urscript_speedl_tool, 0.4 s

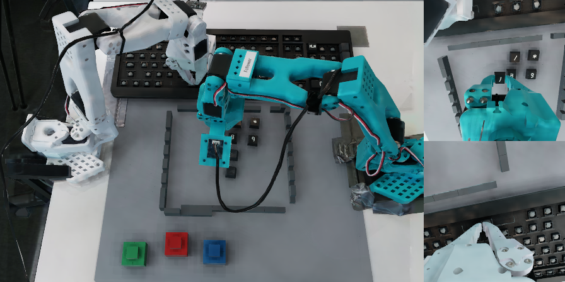R -53 557 381, 0 100 0, -97 0 23, 0. L -3 542 280, 1 100 2, 99 -1 -13, 14. Camera 582, -1 91 42, 100 1 0

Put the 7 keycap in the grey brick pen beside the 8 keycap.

speedl(in_tool([0.000, 0.000, 0.000, 0.00, 0.00, 0.00]), a=5) # right
rq_move(255) # right
speedl(in_tool([-0.010, -0.008, 0.030, 0.06, 0.01, 0.00]), a=5) # left
rq_move(255) # left
